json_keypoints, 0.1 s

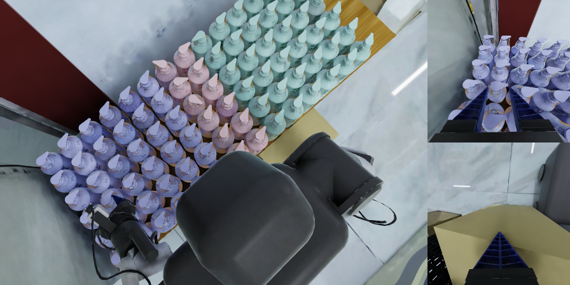R -75 -444 -138, -10 -28 -96, -2 96 -28, 0. L 330 240 260, 80 7 -59, 9 -100 0, 50. Camera 119 -17 1230, 12 -12 -99, -69 -72 0
{"right": {"points": [-62.9, -411.0, -23.5, -75.0, -453.8, -135.4, -75.5, -434.6, -140.9]}, "left": {"points": [234.1, 231.5, 330.8, 333.6, 205.4, 259.8, 327.4, 274.7, 259.8]}}

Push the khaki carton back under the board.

{"right": {"points": [-32.8, -409.5, -21.8, -37.3, -449.8, -135.2, -37.7, -430.5, -140.3]}, "left": {"points": [234.1, 231.7, 330.6, 333.7, 205.2, 259.7, 327.4, 275.3, 259.7]}}
